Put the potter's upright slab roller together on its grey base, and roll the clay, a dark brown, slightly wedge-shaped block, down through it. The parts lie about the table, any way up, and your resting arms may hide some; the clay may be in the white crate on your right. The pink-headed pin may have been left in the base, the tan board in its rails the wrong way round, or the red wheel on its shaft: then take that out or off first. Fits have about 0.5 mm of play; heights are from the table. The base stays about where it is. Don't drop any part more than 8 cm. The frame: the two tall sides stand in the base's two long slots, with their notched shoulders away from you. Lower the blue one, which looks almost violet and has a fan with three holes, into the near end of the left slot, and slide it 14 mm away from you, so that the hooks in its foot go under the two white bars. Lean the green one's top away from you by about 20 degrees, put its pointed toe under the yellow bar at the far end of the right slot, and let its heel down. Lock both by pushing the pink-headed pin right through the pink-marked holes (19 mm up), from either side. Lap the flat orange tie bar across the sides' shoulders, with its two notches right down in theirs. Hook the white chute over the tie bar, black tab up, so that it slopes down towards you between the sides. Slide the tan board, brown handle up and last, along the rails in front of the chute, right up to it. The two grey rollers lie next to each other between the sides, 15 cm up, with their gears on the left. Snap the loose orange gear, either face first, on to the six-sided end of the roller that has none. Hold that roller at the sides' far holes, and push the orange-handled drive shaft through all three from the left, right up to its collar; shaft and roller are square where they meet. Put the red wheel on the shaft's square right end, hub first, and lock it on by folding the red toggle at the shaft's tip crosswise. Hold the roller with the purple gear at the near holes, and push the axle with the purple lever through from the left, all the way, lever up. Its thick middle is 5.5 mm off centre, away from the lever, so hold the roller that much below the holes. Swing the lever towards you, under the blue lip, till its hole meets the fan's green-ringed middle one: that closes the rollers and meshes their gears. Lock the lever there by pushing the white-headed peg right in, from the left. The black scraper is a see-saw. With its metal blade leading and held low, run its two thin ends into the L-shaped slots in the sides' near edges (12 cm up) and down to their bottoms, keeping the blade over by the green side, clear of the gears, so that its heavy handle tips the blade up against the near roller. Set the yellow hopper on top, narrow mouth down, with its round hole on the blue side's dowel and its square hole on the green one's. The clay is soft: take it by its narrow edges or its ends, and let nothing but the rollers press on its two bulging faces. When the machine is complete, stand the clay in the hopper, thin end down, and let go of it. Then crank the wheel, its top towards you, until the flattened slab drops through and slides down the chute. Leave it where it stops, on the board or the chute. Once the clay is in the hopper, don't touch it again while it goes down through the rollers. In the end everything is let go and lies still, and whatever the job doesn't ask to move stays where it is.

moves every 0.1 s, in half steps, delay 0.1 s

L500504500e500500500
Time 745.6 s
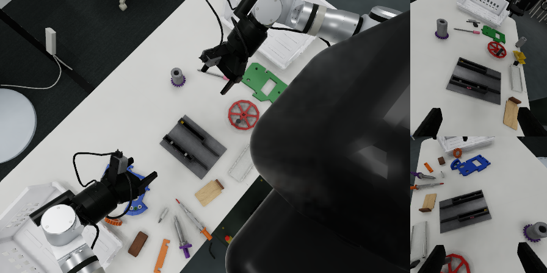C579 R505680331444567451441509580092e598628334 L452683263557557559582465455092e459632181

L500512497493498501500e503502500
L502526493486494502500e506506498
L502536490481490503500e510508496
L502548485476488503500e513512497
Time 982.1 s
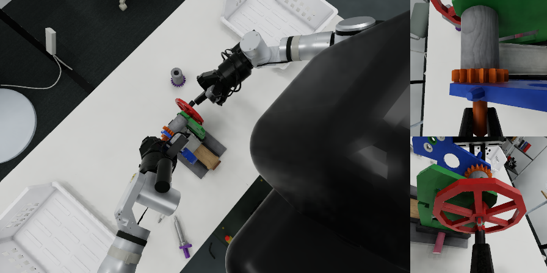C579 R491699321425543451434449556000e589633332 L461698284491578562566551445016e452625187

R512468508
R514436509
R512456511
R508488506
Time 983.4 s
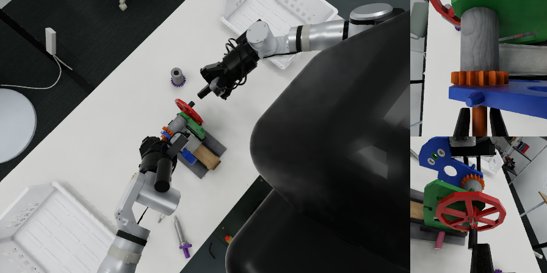C579 R494691323425543451434449556000e594628336 L461698284491578561566551445025e452625187

L502484487
L504468475
L502464469
L501464467
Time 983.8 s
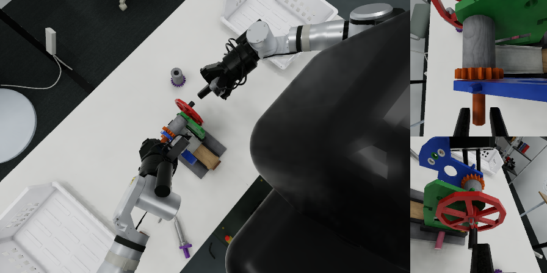C579 R494691323425543451434449556000e594628336 L462694282492578562566551444025e451623184

L498478480
L496494493
hold
hold
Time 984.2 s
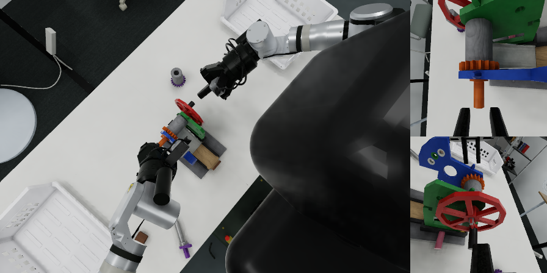C579 R494691323425543451434449556000e594628336 L462691278492578562566551444025e450619181

R499504499503498500500e497502500
R496512501511492501500e489504499
R491522502523484501500e477504501
R481528506533480501500e466502504
R477536510541474498500e459502505
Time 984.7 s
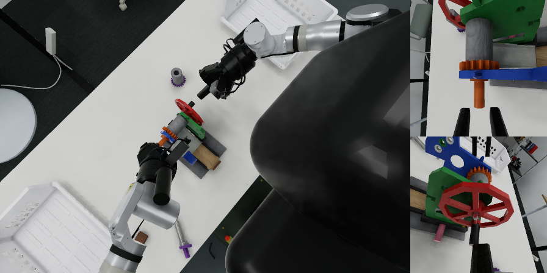C579 R493695324429549451430444544000e591628336 L462691278492578562566551444025e450619181

R473538518548470500500e450500504
R470538527554466500500e446498505
R467536535555464499500e442496504
R463526543555464499500e440492502
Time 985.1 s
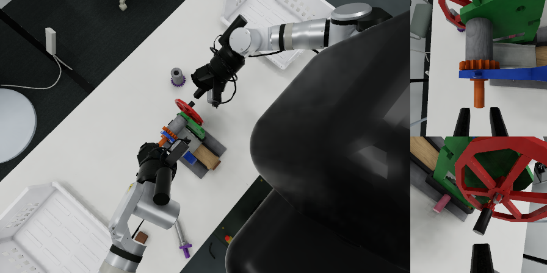C579 R489704329440568457424436505000e582628337 L462691278492578561566551444025e450619181

R462520547555466499500e443490502
R462512550552468499500e448490501
R463504549547472499500e452490500
R468498542538476498500e459490499
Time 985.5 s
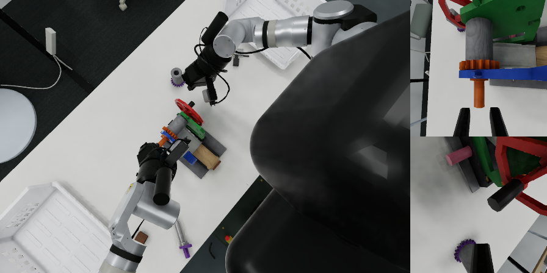C579 R484709340450583474426444462000e571627337 L462691278491578561566551444025e450619181

R474496531530480498500e467490499
R482496519518488500500e480494499
R490496506507496499500e492498499
R496498501
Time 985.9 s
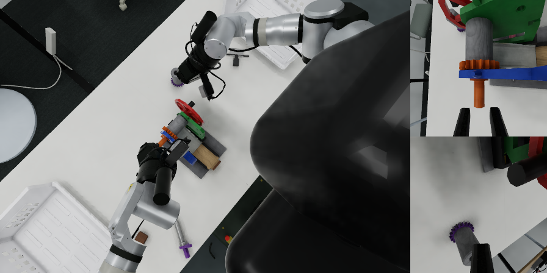C579 R480709345454587484431453445000e566625337 L462691278491578561566551444025e450619181

R494496500
R496496501
R496498501
hold
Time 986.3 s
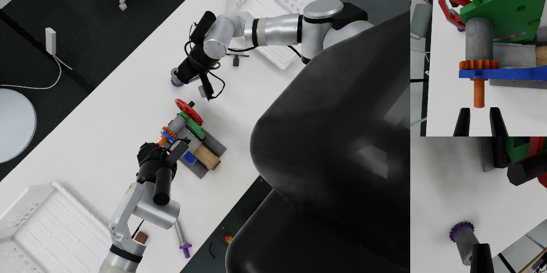C579 R480709346454588484430454445000e565625337 L462691278491578561566551444025e450619181

R498502504506496500500e500500500
R502510514518488500500e497498500
R501518523533480498500e493496501
R497520530546470497500e489496499
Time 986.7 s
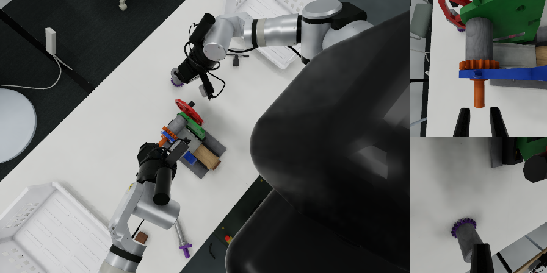C579 R480711348455589491434460437000e565625336 L462691278491578561566551444025e450619181

R490514531551464500500e486494499
R483508523549460502500e486494499
R482504516544462501500e486494499
R483500507534468502500e489496499
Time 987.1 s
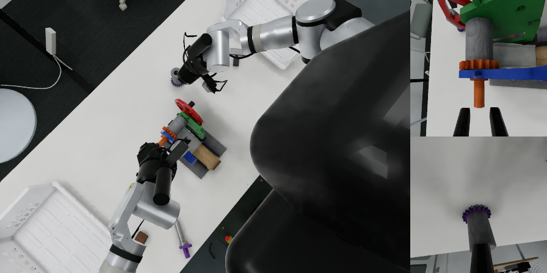C579 R478714355455589512453488412000e563624336 L462691278491578561566551444025e450619181

R486498499520478501500e493498498
R493498498507492499500e497500500
R497500497
hold
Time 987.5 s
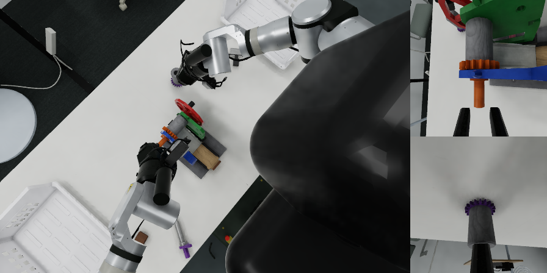C579 R476714356453587517465499406000e561624336 L462691278491578561566551444025e450619181

hold
hold
R500500500500500500540
R500500500500500500540
R500500500500500500540
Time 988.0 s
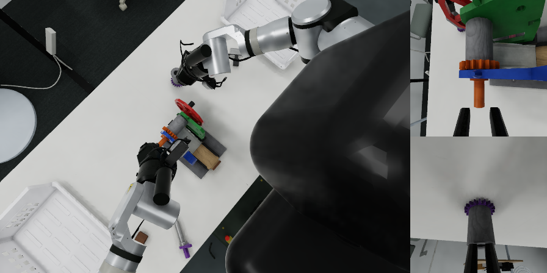C579 R476714355453587517465499406021e561624336 L462691278491578561566551444025e450619181

R500500500500500500533
R500500500500500500520
R500500500500500500507
hold
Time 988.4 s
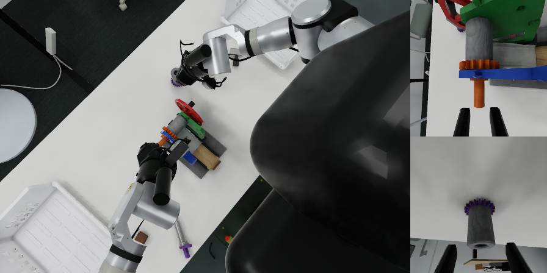C579 R476714355453587517465499406063e561624336 L462691278491578561566551444025e450619181

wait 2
R496510501
R490522504499498499500
R486526502
R486516502
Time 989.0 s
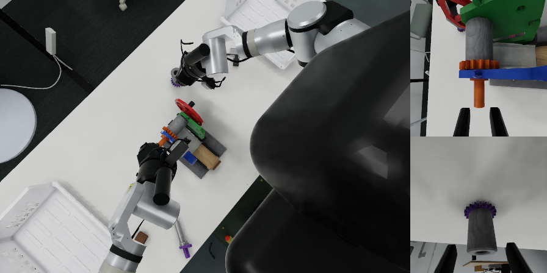C579 R475716356454587516465499406063e559625334 L462691278491578561566551445025e450619181

R487516501499500499500
R487520503
R484524503
R489516499
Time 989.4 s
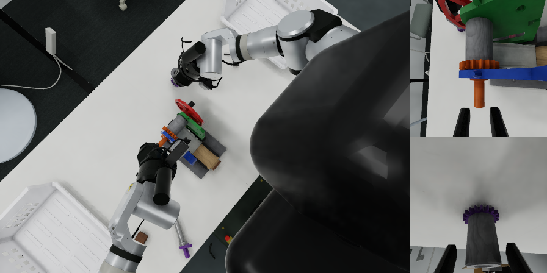C579 R472721357454588516466499406063e553627330 L462691278491578561566551445025e450619181

R489516499
R486518502
R489512499500502500460
R492502497500502500460
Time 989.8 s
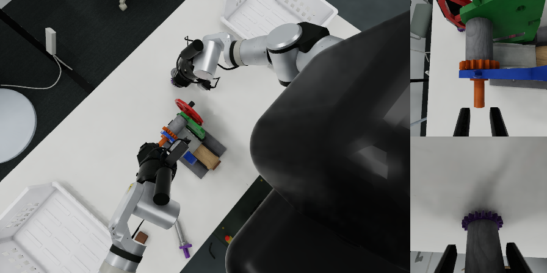C579 R471724358455588516466500406056e548629324 L462691278491578561566551445025e450619181

R496498498500500500460
R499498501500500500460
R499498501501500501460
R499498501501500501460
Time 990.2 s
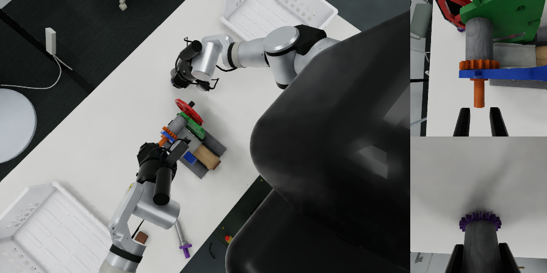C579 R470725357455588516465500406044e547629324 L462691278491578561566551445025e450619181

R500478500
R501458501
R501418507
R502390509
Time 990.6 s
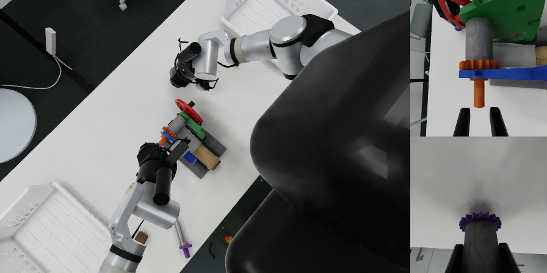C579 R470719356455588516465499406044e550626329 L462691278491578561566551445025e450619181

R498424510
R498472510
hold
hold
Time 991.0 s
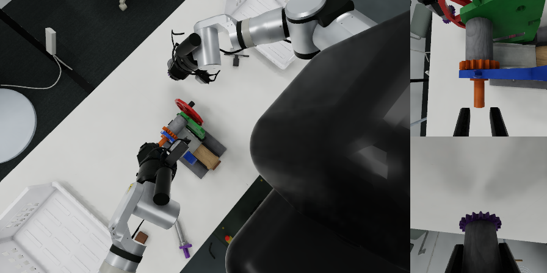C579 R470707357455588517466500406044e556619337 L462691278491578561566551445025e450619181

hold
hold
R512504495491510505490
R522506489482520510490
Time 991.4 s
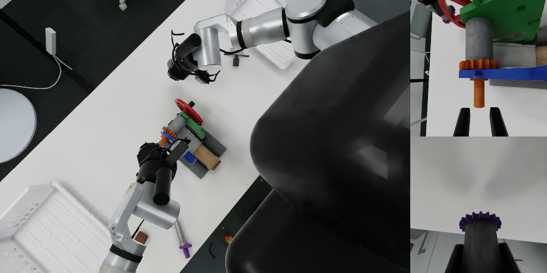C579 R470707357454587516464498407044e557619337 L462691278491578561566551445025e450619181

R523508490485516508490
R523508490485516508490
R522506489481520512490
R522506491485516508490
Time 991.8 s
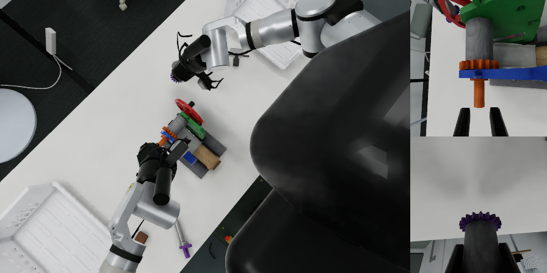C579 R474708355450586512453485413044e563621339 L462691278491578561566551445025e450619181

R525508492485516508490
R523506487480520510490
R525508492484516506490
R523508490484518506490e540530488
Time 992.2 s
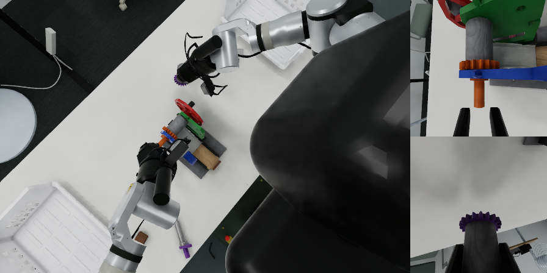C579 R478709352446584509444471423044e570623339 L462691278491578561566551445025e450619181

R523506487480520510490e548536482
R524512484481516509490
R526512485481516506490
R525506486478520509490
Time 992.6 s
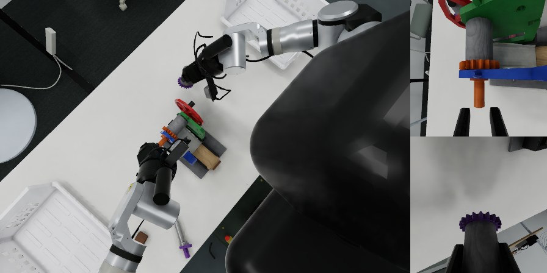C579 R482710350442581505437459434044e577628337 L462691278491578561566551445025e450619181

R522506491484516506490e535530477
R523508490483516505490e536534471
R524510482475520508490
R524512482480516504490
